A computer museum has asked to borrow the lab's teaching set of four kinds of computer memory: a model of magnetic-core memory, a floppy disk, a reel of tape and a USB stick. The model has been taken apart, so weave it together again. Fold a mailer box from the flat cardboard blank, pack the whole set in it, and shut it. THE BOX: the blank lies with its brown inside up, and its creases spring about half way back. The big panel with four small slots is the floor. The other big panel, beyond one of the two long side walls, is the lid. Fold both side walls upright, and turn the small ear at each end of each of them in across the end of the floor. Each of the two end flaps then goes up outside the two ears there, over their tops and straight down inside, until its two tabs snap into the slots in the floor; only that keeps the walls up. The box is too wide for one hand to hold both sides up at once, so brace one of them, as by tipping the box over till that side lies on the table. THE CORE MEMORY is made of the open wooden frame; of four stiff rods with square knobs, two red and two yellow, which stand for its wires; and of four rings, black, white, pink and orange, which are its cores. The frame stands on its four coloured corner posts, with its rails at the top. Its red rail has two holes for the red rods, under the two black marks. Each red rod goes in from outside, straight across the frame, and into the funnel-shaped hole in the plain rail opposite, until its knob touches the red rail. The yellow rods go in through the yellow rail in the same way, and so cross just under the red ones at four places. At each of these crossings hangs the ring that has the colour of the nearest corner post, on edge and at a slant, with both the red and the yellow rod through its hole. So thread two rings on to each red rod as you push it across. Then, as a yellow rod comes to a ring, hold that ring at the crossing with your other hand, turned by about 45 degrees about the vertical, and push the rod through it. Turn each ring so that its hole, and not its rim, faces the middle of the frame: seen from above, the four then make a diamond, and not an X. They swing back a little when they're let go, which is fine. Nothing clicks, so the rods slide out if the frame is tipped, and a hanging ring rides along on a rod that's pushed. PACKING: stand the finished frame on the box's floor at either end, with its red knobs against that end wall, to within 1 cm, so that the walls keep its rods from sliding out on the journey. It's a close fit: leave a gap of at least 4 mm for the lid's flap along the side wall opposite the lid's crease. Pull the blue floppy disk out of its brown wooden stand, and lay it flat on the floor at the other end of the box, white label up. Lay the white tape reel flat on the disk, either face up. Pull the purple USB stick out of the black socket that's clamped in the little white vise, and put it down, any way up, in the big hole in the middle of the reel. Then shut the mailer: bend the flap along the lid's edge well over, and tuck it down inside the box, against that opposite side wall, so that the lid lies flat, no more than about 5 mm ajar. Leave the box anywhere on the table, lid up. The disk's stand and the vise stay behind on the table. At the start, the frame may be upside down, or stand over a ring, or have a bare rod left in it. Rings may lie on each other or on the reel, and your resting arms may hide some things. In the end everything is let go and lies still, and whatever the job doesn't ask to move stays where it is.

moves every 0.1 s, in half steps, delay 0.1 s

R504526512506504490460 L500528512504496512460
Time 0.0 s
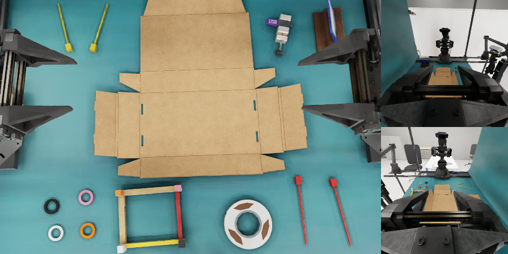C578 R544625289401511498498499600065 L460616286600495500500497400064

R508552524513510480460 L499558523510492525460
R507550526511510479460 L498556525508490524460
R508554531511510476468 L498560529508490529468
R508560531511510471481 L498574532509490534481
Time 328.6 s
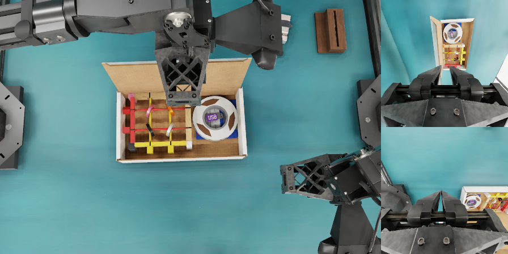C578 R557661255500600501400500496000 L500630299504600504500504400019

L487524558492496505500
L491540548492498505500
L492550512494500506500
L494548480497498505500
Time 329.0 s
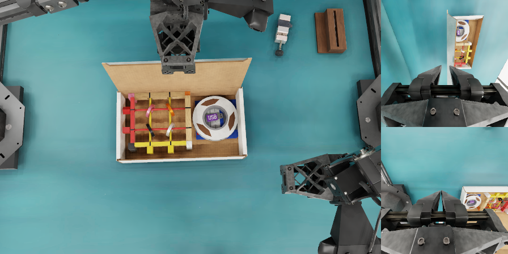C578 R557661255500600501400500496000 L498632308503600501502501400019

L496540443
L499532419
L498524440
L496530443
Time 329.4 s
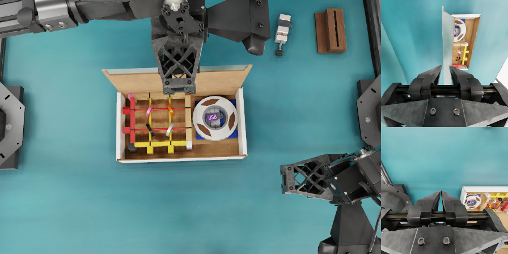C578 R557661255500600501400500496000 L498637300502600500502500400019

L496538438
L497532448
L497540441
L496550438
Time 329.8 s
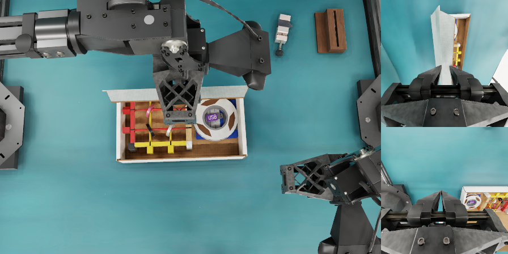C578 R557661255500600501400500496000 L498640290502600500502500400019

L497544453
L498550451
L497564448
L497558460
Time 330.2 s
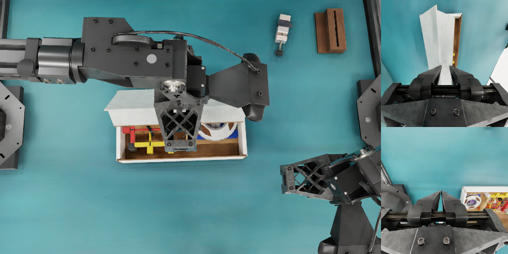C578 R557661255500600501400500496000 L499645281503600500502500400019

L495570459498500506500
L495582459497498508500
L497574467497498508500
L494576468500498507500
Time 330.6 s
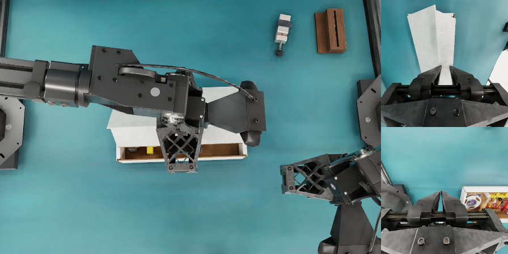C578 R557661255500600501400500496000 L499653274504600499502499400019

L493586470500498507500
L493576477500498507500
L491556487500498507500
R469502497 L491512506500498507500
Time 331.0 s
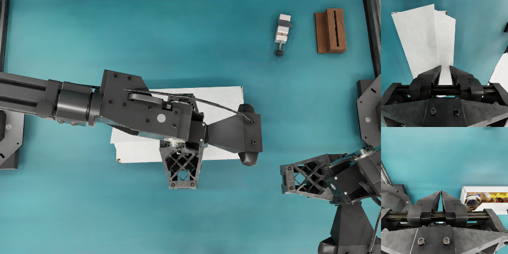C578 R557661255500600501400500496000 L499661269504600499502499400019

R438500496 L489478521502498508500
R420504499 L491454530500498507500
R442504501 L497458527
R441504500 L500466533
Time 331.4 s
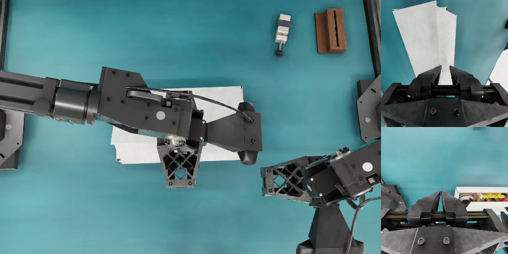C578 R547661254500600501400500496000 L498657270501600499501499400019

R431502497 L501470536494498501500
R418504498 L499468542493498500500
R440502502 L499478535494496501500
R439500499 L498498532487496501500
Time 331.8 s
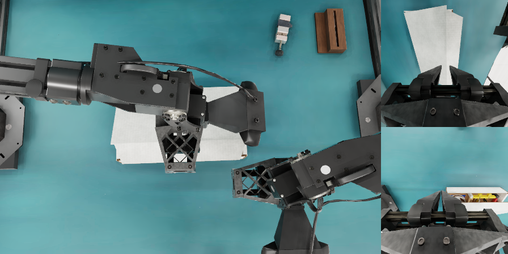C578 R536661253500600501400500496000 L498651275501600497501497400019

R430500498 L498514532478498500500
R418502498 L500522540474498500500
R442502501 L496524536482496503500
R442502501 L493530533481496504500
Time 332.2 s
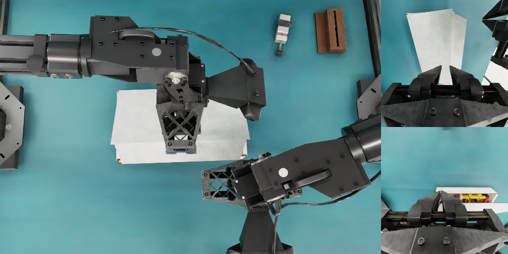C578 R524661253500600501400500496000 L499650281503599486501486401019

R432500499 L492538531475498506500
R418500498 L494542539471498505500
R441498500 L494542536480496506500
R445498501 L493550541472496506500
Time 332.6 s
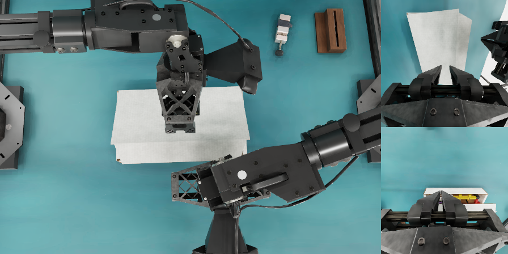C578 R512662252500600501400500496000 L499652286504596474500474404019

R439496499 L492560547463500505500
R446498499 L492566554460498508500
R458494502 L491560558462494507500
R470494502 L491552544467496507500
